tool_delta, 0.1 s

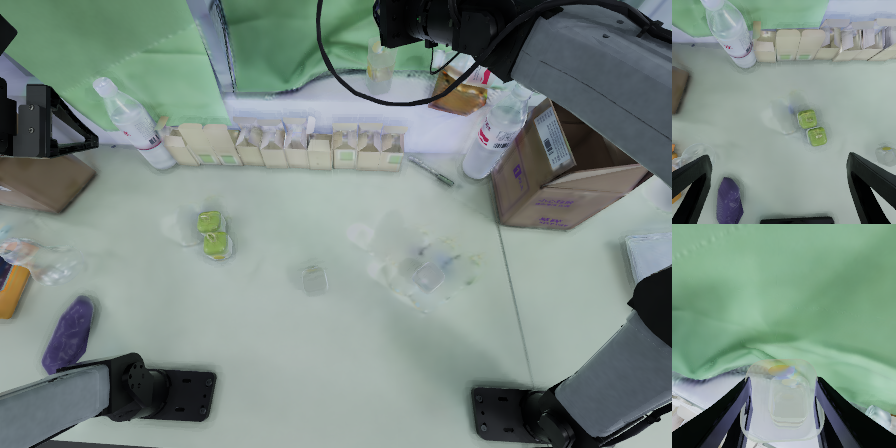R 80 243 482, -31 38 87, 94 -1 34, 45. L -338 245 235, 4 88 47, 100 -2 -6, 98. Camera 548, -2 89 45, 100 2 0

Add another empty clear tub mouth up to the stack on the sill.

R477506531497496501490 L500500500500500500501
